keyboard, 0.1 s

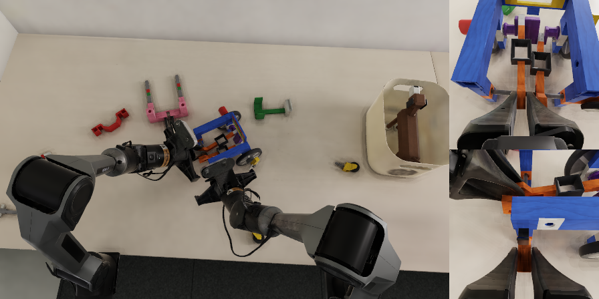R -16 838 256, -30 73 62, 90 0 44, 14. L -66 828 324, 61 71 35, 50 0 -87, 10. Camera 878, 0 93 37, 100 0 0

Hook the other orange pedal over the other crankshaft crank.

R> x14 L> z13
